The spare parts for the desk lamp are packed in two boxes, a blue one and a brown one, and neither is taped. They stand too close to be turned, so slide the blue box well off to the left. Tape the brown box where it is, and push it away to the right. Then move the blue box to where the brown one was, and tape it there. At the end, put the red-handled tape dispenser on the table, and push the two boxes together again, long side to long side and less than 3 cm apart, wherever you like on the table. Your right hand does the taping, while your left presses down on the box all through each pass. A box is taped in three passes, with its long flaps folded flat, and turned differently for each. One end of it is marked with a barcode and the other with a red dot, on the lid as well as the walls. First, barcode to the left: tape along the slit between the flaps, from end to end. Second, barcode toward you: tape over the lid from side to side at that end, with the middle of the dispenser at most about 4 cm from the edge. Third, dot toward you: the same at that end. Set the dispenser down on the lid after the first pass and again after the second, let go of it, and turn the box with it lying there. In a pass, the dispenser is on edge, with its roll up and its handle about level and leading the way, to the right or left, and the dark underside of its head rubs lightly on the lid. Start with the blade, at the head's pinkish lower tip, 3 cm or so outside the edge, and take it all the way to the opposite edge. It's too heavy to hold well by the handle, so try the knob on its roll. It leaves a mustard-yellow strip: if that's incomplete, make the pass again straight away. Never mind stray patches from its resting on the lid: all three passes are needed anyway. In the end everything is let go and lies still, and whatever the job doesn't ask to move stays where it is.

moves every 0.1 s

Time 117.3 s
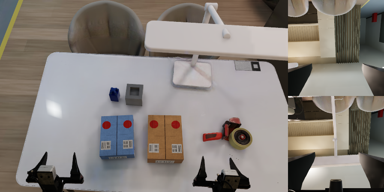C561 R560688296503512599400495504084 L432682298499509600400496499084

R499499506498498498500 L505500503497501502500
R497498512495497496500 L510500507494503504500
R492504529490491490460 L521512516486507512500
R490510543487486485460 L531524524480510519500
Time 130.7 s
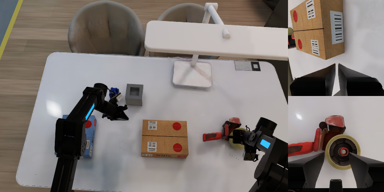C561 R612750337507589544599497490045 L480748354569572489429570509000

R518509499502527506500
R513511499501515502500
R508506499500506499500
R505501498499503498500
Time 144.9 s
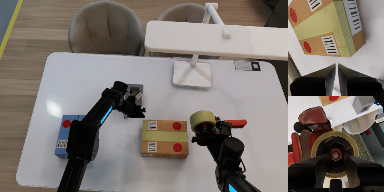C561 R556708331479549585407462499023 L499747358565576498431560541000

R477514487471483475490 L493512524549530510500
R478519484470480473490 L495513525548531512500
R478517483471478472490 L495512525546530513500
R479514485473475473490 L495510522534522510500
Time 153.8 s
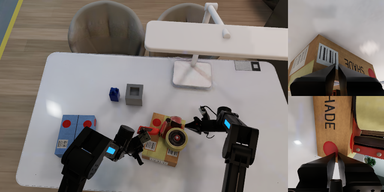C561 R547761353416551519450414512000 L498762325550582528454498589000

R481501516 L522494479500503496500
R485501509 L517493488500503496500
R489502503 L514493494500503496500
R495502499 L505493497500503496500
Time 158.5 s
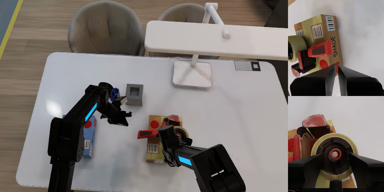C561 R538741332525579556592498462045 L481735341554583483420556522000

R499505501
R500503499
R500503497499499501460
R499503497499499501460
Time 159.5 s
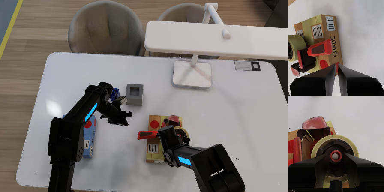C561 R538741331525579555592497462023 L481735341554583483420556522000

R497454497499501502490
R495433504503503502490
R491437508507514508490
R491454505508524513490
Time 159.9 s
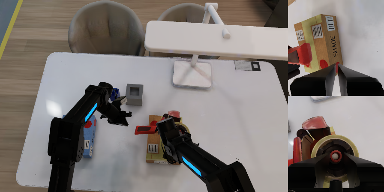C561 R536723330525582552589502455023 L481735341554583483420556522000

R494476498507533517490
R497484498507539519490
R496485503509543520490
R495486504511545519490
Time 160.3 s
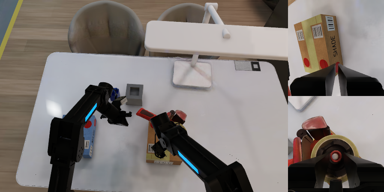C561 R534720327528587541558519421023 L481735341554583483420556522000

R494487502511545518490
R493488501511545517490
R492489501512546516490
R490490500513546516490
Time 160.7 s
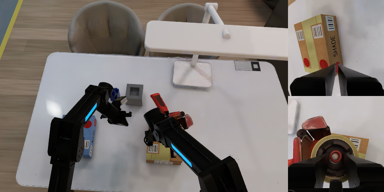C561 R530719326532590531503532405023 L481735341554583483420556522000

R489490499513545515490
R489490499514545514490
R489489500515545513490
R489489500516545512490
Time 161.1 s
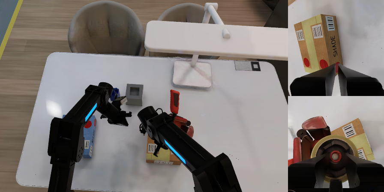C561 R525718323531592524449538423023 L481735341554583483420556522000

R489490500518545513490
R489490499519544513490
R487489499520542515490
R487488499521541516490
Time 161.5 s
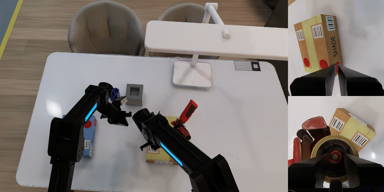C561 R520718320527593524412534467023 L481735341554583483420556522000

R486487500523539519490
R485487502525537521490
R483486502526532525490
R481485503528528529490
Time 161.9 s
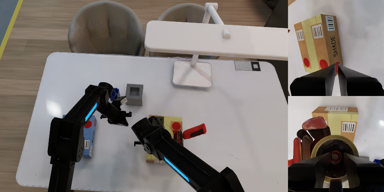C561 R514718316513592536401509512023 L481735341554583483420556522000

R479484505529522533490
R477484507531517535490
R476483509531508536490
R475481511532502537490
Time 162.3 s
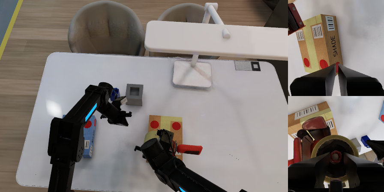C561 R508720312485580559410464525023 L481735341554583483420556522000

R475482512528499530490 L511506499
R474482513524499523490 L522512499
R476488513518500514490 L543525497500502500500
R479495510512501508490 L557532497
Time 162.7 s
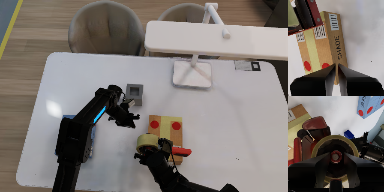C561 R501723311468565569419443516023 L492742340553583481421556524000

R486494510509502505490 L556531498500501500500
R491492511509503504490 L548526499
R495486514509504504490 L528516503
R496482513509503504490 L517510503
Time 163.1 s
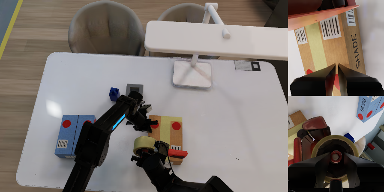C561 R499727310467564569420442515023 L508751339553582479422557525000

R497480513509503504490 L507505504
R497480513509503504490 L502502504
R498481513509503504490 L500501503
R498481512508503503490 L499501503
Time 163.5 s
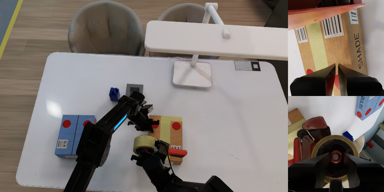C561 R498725311467562571421441515023 L510752339553582480421557524000

R498484510507502503490 L499501503
R498490506504501502490 L499501503
R497493504 L499501503
R499496502 L499501502
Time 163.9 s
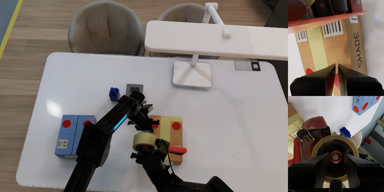C561 R498723313467558574422439513023 L510752340553583481421556524000

R499498501
hold
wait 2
R499503500 L500502500
R499506499501499500490 L500504500
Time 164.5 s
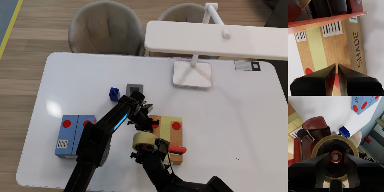C561 R498722313466557575423438513023 L509753340553583481421556524000

R498512498502499500490 L500508499500501500500
R497517496 L500511499
R498517496501499499490 L501509499
R499514497 L501506500
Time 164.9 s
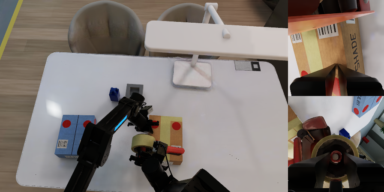C561 R496728313466556575422438510023 L509755340553583480421556524000

R501509499 L501504500
R501507498 L501504500
R505505498 L500504499
R508504497 L500504499
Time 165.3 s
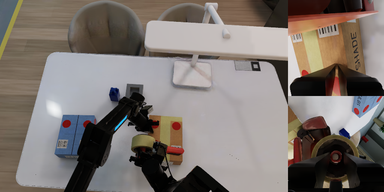C561 R496729313466555576422438510023 L510755340553582480421557524000

R516503496 L500504499
R521502495 L500504499
R526501495 L500503499
R527501495 L500503499
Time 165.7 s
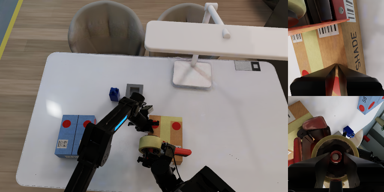C561 R505729312467555576422438511023 L510755340554582481422557524000

R528501494 L500503499
R529501494 L500503498
R527500494500497501490 L500503498
R527501493500497501490 L499503499
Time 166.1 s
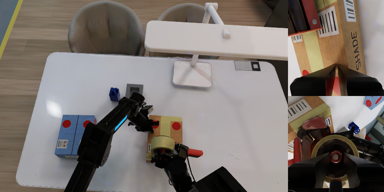C561 R518729311468556577422439512023 L510755340554582481422557525000

R526500493500497501490 L499503499
R526500493500497501490 L499502499
R526500493499496501490 L499502499
R524499493500495501490 L499502499
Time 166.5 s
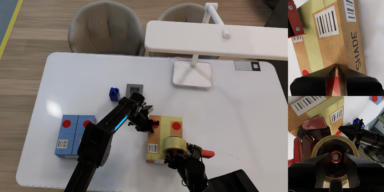C561 R528729311468555577422438512023 L510755340554582481422557525000

R525501491499495498490 L499502499
R523501490498495496490 L499502499
R522500491498495496490 L499502499
R523501491498495497490 L499502499
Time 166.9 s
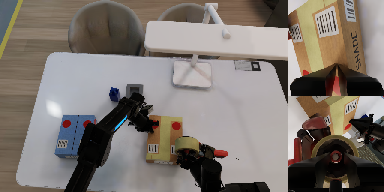C561 R543728310473557577418444513023 L510755340554582481422557525000

R522500490498494499490 L499503499
R520498490498494500490 L499502499
R510488492499494501490 L499502499
R502480494500494502490 L499502499
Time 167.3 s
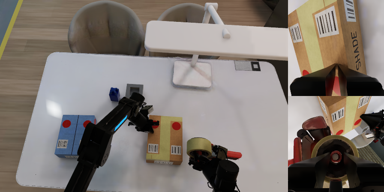C561 R553725309476560577416448514023 L510755340554582481422557525000

R497481495500493504490 L499502499
R493489495499493505490 L499496499
R491494494498495505490 L499491499
R491495496499495504490 L499488499
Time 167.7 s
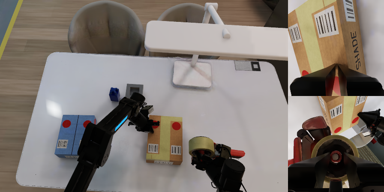C561 R554721308475560576415448513023 L510755340553583481421556526000

R491494498500495504490 L499486498
R491493499501495504490 L499484499
R491493499501496504490 L500481501
R491493499501496505490 L502478502500500497500
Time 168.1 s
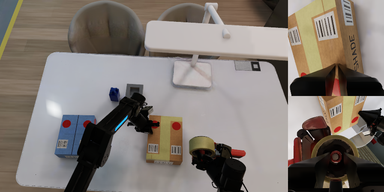C561 R554720308475560576415449513023 L509755339550584480419553525000

R492494499500496505490 L503477503500500496500
R492495499500496505490 L503480503500499496500
R491496499501495504490 L503484502499499497500
R490496499501495504490 L503485503499499496500
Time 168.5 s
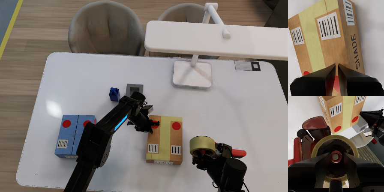C561 R555719308475561575415449513023 L509753339550585481419553526000

R490496500501495504490 L503485503499499496500
R490497500501495505490 L503487502499499496500
R492497500501496504490 L503487502499499496500
R495498500501498502490 L503488503499499497500
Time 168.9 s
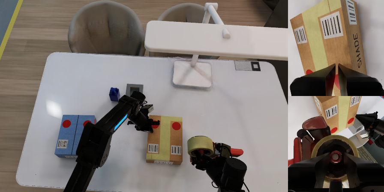C561 R553719308470560575416446510023 L509751339551584480420555526000

L501492502
L500496501
hold
hold
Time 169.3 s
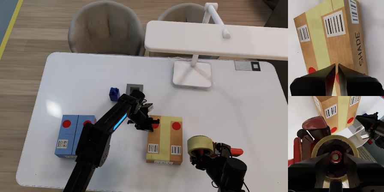C561 R553718308470559575417446510023 L509749340552583480421556524000

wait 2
R494495500
R488489501
R469491503499500502490
R454495505499502503490
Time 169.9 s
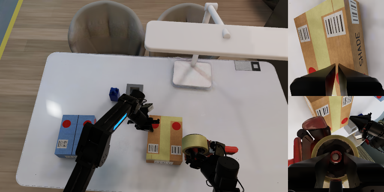C561 R543715308468558575417445507023 L509749340552583480421556524000

R444500507500503504490
R445503510501505504490
R446505511501507503490
R446502514503508503490
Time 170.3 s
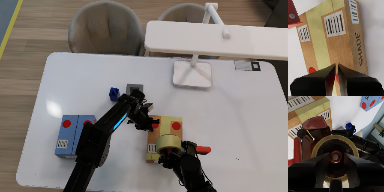C561 R518718309463558573420441507023 L509749340552583480421556524000

R448500515504508503490
R451502514504508502490
R467507511503508501490
R480511508502507500490
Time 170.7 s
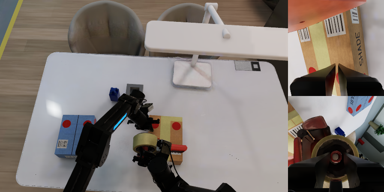C561 R498719311460554574423437505023 L509749340552583480421556524000

R495512506501507498490 L501503500
R504510506502507497490 L501505500
R508505505503507497490 L501507500
R508502505502506497490 L501509499
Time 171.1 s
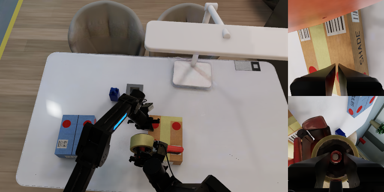C561 R495723311461554575424436507023 L510749340553583481421556525000

R509500504502505497490 L501509499
R510502504501505496490 L501507499
R510502504501505496490 L501505498
R510502504502505496490 L500505498
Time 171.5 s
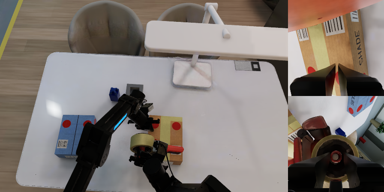C561 R496722312463554576423436508023 L510750340553583481421556525000

R508502503501504497490 L500505498
R505501502501503498490 L500504498
R502501500 L500503498
L500502498
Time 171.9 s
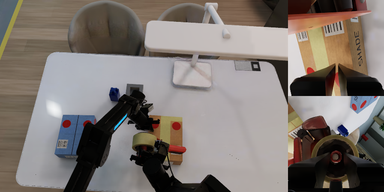C561 R497723313467554577422438510023 L510751340553583481421556525000

hold
hold
hold
hold
R500503500 L501502500
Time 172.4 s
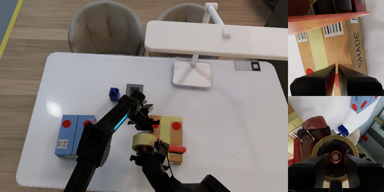C561 R497723313467554577422438510023 L510752340552583480421556524000

R500506500 L500504500
R499511499 L500509500
R498514499 L499513500
R498514499 L499512500
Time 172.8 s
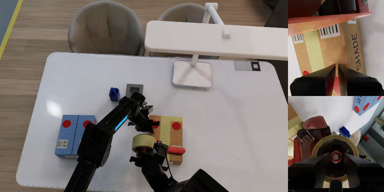C561 R497728312467554577422439510023 L510755339552583480421556524000

R498511500 L500508501
R499506500 L500504502
R500504500 L499504501
R503504499 L498504501
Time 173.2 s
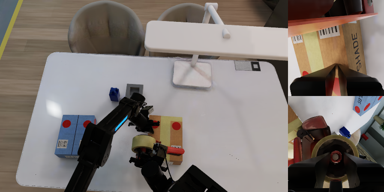C561 R497729313467553578422438509023 L510755340553582480421557524000

R507503498 L498504501
R514503496 L498503501
R521503495 L498504500
R528503495 L498504500
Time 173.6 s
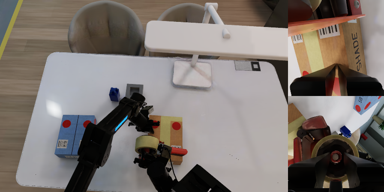C561 R501729312466552578423437509023 L510755340554582480422557525000

R531503495 L498503500
R532502495 L498503500
R531503494 L498503500
R531503494 L498503500
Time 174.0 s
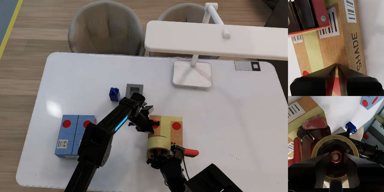C561 R514729311467553578423437510023 L510755340554582480422557525000

R530502494 L498502500
R531502494 L498502500
R530502493 L498502500
R529502493 L498502500
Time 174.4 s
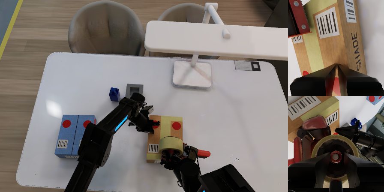C561 R526729311468553578423437511023 L510755340554582480422557525000

R528502493499497499490 L498502500
R528501493498497496490 L498502500
R527501493498497494490 L498502500
R525500492498495495490 L498502500
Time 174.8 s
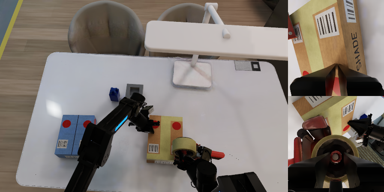C561 R540729310473556578419443514023 L510755340554582480422557525000

R523499492499494497490 L498502500
R520497492500494498490 L498502500
R519495493500494499490 L498502500
R512485495500494501490 L498502500
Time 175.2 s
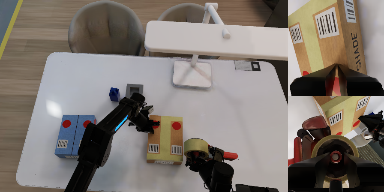C561 R552728309477558578416447515023 L510755340554582480422557525000

R504479496500494502490 L498502500
R498479497501493503490 L498502500
R493486496500493504490 L498496500
R491491497499494504490 L498491500
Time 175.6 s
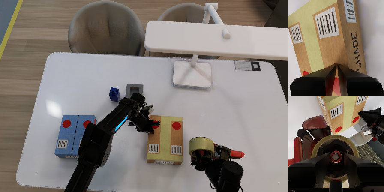C561 R554723308476559577416448514023 L510755340553582481421557525000

R491492499500495503490 L498488500
R492491500501495503490 L499485500
R493491501502495503490 L502483500499500497500
R493491501502495504490 L505480500499500495500
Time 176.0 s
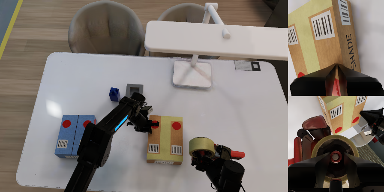C561 R555722307476560576416448514023 L508755339548586481418551525000

R492491501502495504490 L508477500499500494500
R491490501502495504490 L509475501499500493500
R491491501502495503490 L512475501500501491500
R491493502502495503490 L512478502500501491500
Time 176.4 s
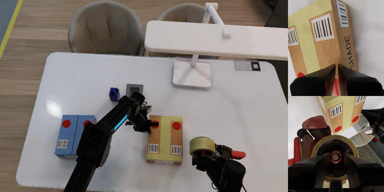C561 R555720307476560576416448514023 L506754339546587481417550525000

R491494502502495503490 L513480502500501491500
R492494502502495504490 L513480502499500491500
R492494501502496504490 L513480502499500491500
R492495501502496503490 L512481502499500491500
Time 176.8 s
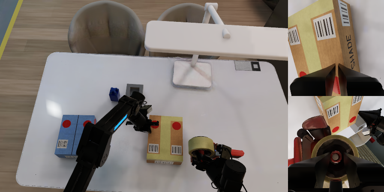C561 R553720308473559576417446511023 L507753339548586481418551525000

R496497501 L511484501499500492500
R498498501 L508488501500500494500
R499498501 L505494500500500497500
L503497499
